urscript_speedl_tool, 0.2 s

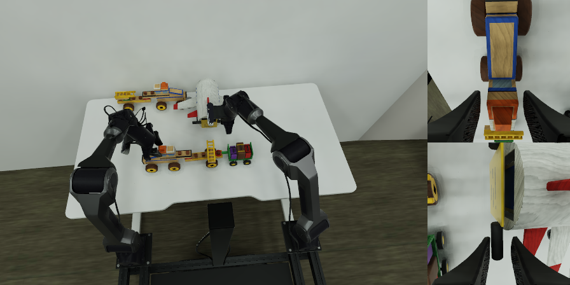R 34 860 600, -18 93 32, -5 -33 94, 22. L -224 870 469, 34 94 1, -7 1 100, 45. Camera 1007, -1 87 50, 100 1 0

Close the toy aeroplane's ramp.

speedl(in_tool([0.002, 0.003, -0.001, 0.01, 0.00, -0.02]), a=5) # right
rq_move(186) # right
speedl(in_tool([0.000, 0.000, 0.000, 0.00, 0.00, 0.00]), a=5) # left
rq_move(139) # left
